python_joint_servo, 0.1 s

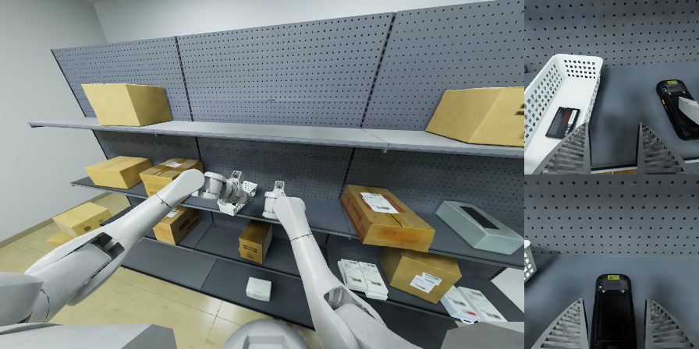R joints -57 15 -19 -102 21 -56 -53, 548 -78 82, 79 -18 -59, -23 -97 0, 73. L joints 37 41 33 -110 -82 59 39, 537 99 114, 69 -26 -67, -36 -93 0, 59. Base. Camera -106 26 592, 89 0 -46, 0 -100 0
right.servo_j([-1.001, 0.254, -0.333, -1.778, 0.371, -0.983, -0.916])
right.gripper.move(0.073)
left.servo_j([0.639, 0.714, 0.577, -1.924, -1.425, 1.033, 0.682])
left.gripper.move(0.059)
base.move(0.000, 0.000, 0.000)

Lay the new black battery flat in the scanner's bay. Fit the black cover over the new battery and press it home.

finish()
